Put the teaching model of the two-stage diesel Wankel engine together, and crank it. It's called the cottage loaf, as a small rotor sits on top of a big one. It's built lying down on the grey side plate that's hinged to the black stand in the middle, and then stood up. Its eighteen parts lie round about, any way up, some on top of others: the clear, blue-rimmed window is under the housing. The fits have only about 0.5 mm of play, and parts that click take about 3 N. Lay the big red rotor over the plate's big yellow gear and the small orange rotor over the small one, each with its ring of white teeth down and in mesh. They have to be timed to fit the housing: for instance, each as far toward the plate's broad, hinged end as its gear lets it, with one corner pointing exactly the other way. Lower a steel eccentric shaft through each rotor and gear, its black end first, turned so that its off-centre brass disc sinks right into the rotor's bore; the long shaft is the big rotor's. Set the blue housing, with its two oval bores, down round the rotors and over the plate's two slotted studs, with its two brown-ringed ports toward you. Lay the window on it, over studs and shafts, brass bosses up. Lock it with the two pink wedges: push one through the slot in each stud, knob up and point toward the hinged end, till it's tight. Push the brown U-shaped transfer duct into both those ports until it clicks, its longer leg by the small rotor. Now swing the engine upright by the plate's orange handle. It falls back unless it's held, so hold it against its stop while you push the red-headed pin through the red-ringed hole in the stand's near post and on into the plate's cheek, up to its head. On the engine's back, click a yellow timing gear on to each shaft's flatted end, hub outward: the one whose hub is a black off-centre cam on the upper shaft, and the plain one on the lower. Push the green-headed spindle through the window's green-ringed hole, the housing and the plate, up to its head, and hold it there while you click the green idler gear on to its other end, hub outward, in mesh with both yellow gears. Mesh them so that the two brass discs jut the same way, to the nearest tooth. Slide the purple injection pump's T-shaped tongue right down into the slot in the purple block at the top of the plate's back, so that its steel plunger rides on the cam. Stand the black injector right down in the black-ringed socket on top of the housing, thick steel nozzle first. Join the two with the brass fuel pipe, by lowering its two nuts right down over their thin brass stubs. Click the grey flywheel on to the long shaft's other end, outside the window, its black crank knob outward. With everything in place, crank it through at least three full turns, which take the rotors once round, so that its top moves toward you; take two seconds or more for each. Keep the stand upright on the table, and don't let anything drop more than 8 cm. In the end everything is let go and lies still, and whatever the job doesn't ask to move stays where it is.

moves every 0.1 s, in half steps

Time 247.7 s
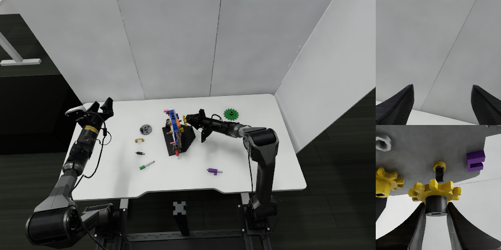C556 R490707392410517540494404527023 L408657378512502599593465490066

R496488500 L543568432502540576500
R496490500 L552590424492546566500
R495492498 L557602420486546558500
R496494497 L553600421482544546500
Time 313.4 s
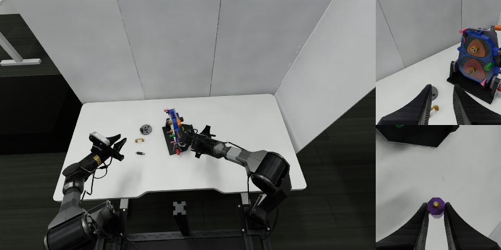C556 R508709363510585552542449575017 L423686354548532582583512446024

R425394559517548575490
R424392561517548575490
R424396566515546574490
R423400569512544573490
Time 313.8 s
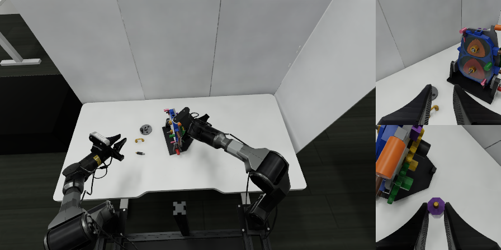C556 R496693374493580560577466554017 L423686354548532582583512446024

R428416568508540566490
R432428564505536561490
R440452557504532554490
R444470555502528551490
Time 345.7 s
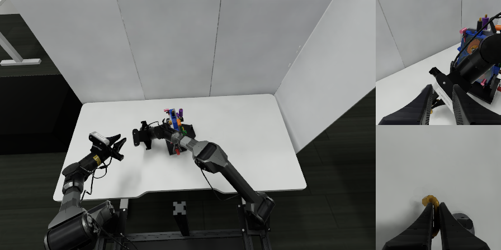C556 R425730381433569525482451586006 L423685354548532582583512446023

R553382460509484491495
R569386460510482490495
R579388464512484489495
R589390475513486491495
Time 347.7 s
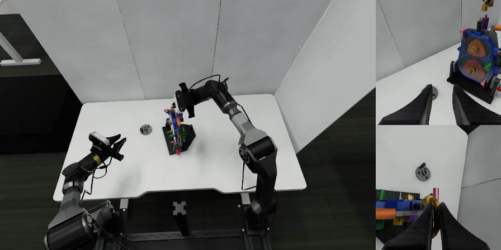C556 R477674385430568522474447581006 L423685354548532582583512446023

R502508512492496507495
R501508511493496508495
R502506512493498508495
R501504511493498508495
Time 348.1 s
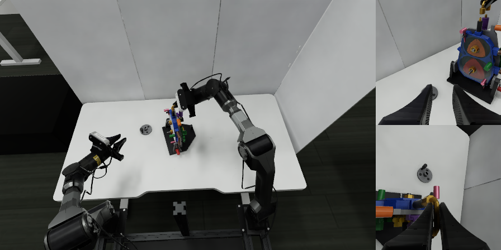C556 R477676387428566518475450583006 L423685354548532582583512446023

R501502506496498505495
hold
R498496501
R498494501
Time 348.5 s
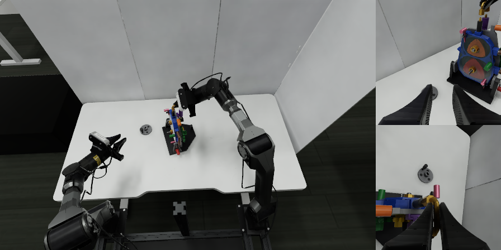C556 R477676388427566517475451584006 L423685354548532582583512446023

R498494501
hold
hold
hold
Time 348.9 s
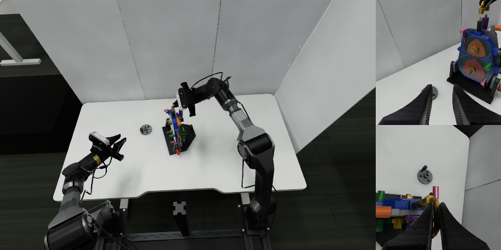C556 R477676388426565517475451584006 L423685354548532582583512446023

hold
R501502502501502502495
R503504501504504503495
R503510501504504503495
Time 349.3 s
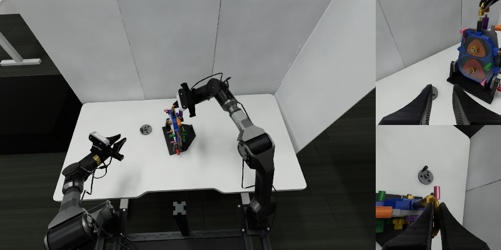C556 R477677388426565517476451584006 L423685354548532582583512446023

R502510504504504503495
R502500504504504503495
R502494504
R501492502
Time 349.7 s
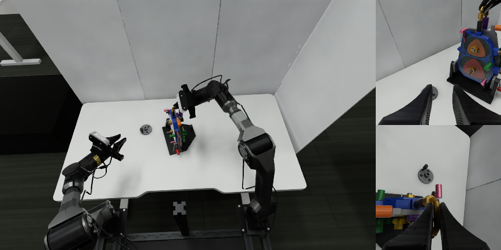C556 R477679388426565517476451584006 L423685354548532582583512446023

R503492501
R502492499
R502492499
R501492502
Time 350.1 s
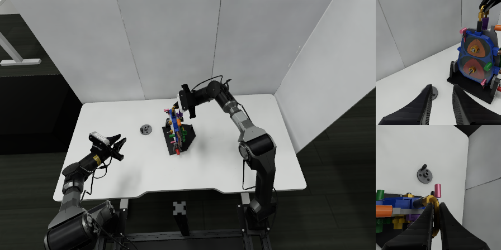C556 R477678388426564519477450583006 L423685354548532582583512446023

R500496500
hold
hold
hold
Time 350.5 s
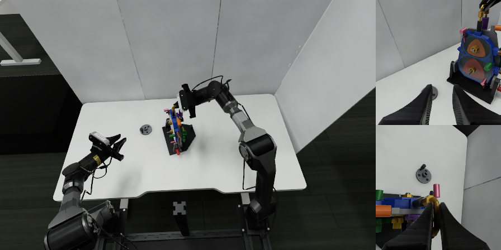C556 R477678388426564519478449583006 L423685354548532582583512446023

hold
R500502500
R498506501
R498508501
R498510501
R500512500
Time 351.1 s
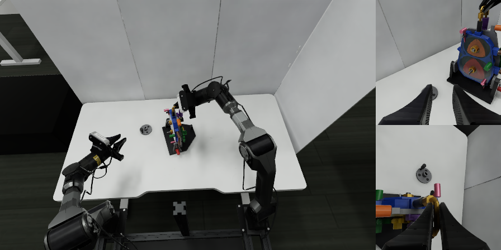C556 R477679388426564519478449583006 L423685354548532582583512446023

R500514500
R500514500
R498512501
R500508500
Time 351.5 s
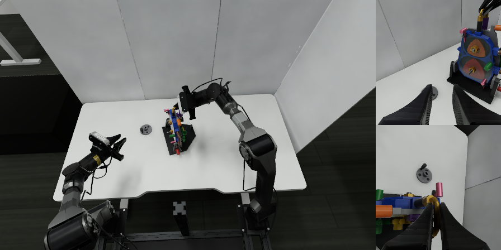C556 R477680388425564520478449583006 L423685354548532582583512446023

R500508500
R500508500
R500508500
R502508499
R502508499
R500508500
R500506500
R500506500
R500506500
R501506502
R501506502
R500506500
R500504500
R500504500
R500504500
R500504500
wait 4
R500502500
R500500500
R500500500500500500514
R500500500500500500512
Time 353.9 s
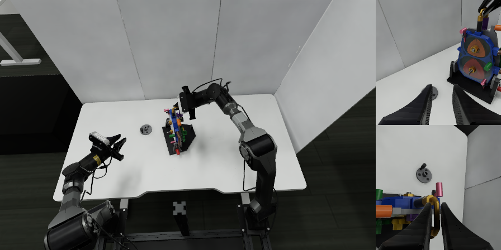C556 R477680388425564520478449583010 L423685354548532582583512446023

R500498500500500500508
R501490497
R501488497
R501488497
R516476491 L502504524505498509500
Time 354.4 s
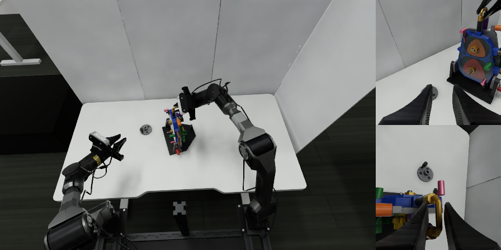C556 R477682388426564519478450583017 L423685354548532582583512446023

R529462487501504502500 L504508550510498515500
R545448478500512504500 L496518582511490528506
R555442471500518504500 L486526605510482535506
R563442457497538511500 L471544615499472544505
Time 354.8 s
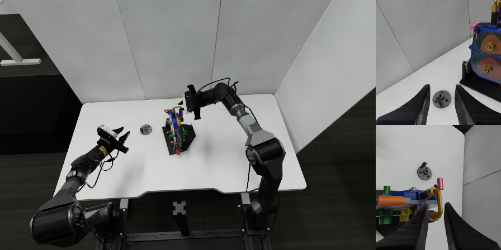C556 R484674384426563524484449585017 L424689366541534585582528450029

R568442445495556516500 L462560618487466548500
R570460444496568522500 L453580607470462546505
R571476446496572527500 L449594591459464542500
R546488466498550522500 L466576555465474528500
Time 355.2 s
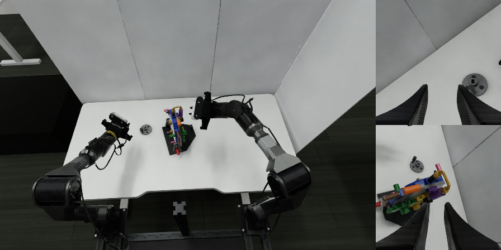C556 R495669374432559544514452586017 L417699383516550585582542461033

R544508472495548525500 L491594539449484516500
R550524466494554531500 L511616537435488506500
R556546461492562541500 L530620534434496495500
R539530479498546530500 L538592520448504487500
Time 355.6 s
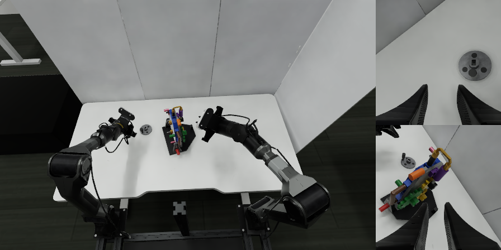C556 R503675366440551562548462579017 L417717391506576564583532455033

R538534482498544535500 L562590521449512473500
R532534478499540539500 L572578532457516462500
R530542470500540546500 L575574539461516457500
R522534472501532547500 L549546524477512469500
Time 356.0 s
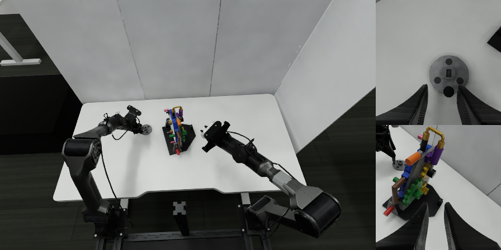C556 R508684360446543572570476567017 L427729397525586545583505445033

R516524475502526546500 L527522508489506483500
R509504486505514534500 L511506499494504494500
R502490495506506520500 L506502499
R498482501507502510500 L505504497
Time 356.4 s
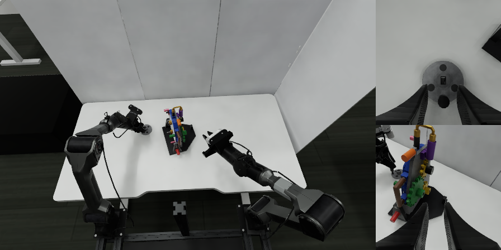C556 R510688357447536577579487560017 L429730398529586543583500444033

R498484501506502506500 L504506495
R499486503505502504500 L503504496
R499488503
R501490502
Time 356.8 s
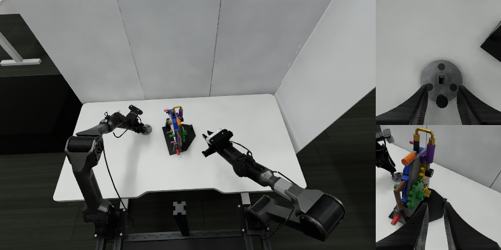C556 R510687358447534578580488559017 L429731397530586541583499444033

R501492502
hold
hold
hold
L505516509
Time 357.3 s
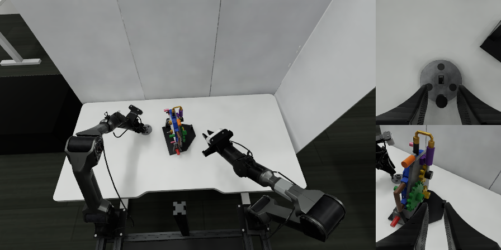C556 R510686358447533578580488559017 L429731397530586541582498443033

L509528513
L509530513
L509526516
L509518518
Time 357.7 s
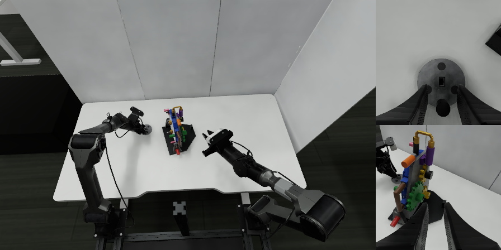C556 R510686358447533578580488559017 L430736398530587539583496444033

L511514517
L511512517
L510512515
L509508513
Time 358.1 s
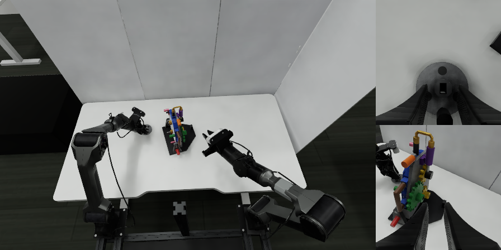C556 R510686358447533578580488559017 L431739400530587539583497444033

L509508513
L509510513
L508506511
L507502508
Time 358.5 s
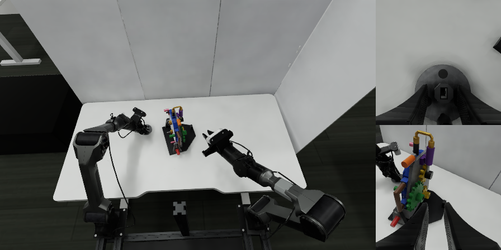C556 R510686358447533578580488559017 L431741401530587539583497444033

L506498506505500502496
L506498506
L505498504
L505500504
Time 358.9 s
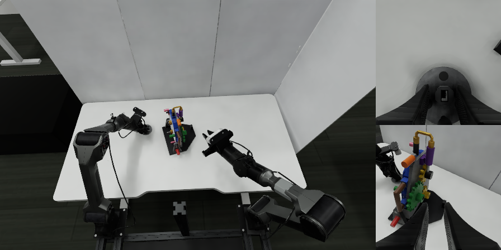C556 R510686358447533578580488559017 L432740402530586540583498444030

L504500503
hold
L501502497500500500470
L501502497500500500470
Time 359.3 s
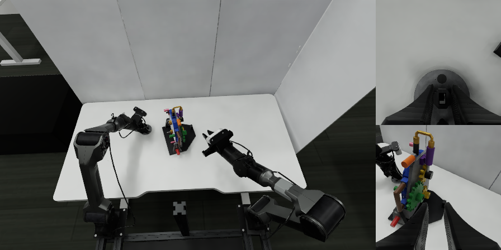C556 R510686358447533578580488559017 L432740402530586541583499444020

L501502497498500501481
L501502497498500501481
L500502496498500501481
hold
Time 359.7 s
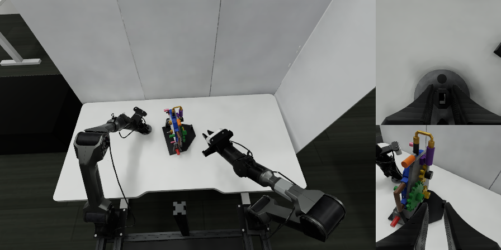C556 R510686358447533578580488559017 L432740402530586542583499444020

hold
hold
hold
L502480495499500498490
